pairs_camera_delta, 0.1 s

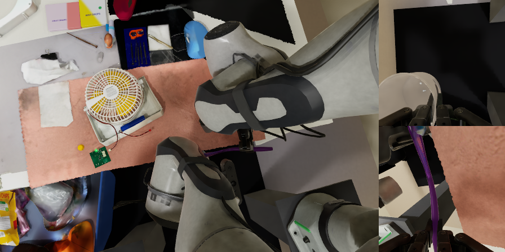R 165 59 716, 30 66 69, 14 -74 65, 10. L 28 156 839, -6 -3 100, 24 97 5, 7. Camera 756, 0 -18 -98

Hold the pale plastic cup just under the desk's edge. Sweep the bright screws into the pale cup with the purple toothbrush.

R: position x=-4 y=+7 z=-3 rotation rx=+0.8 ry=-0.1 rz=+1.1 grip=-10 | L: position x=+0 y=+0 z=+0 grip=-6
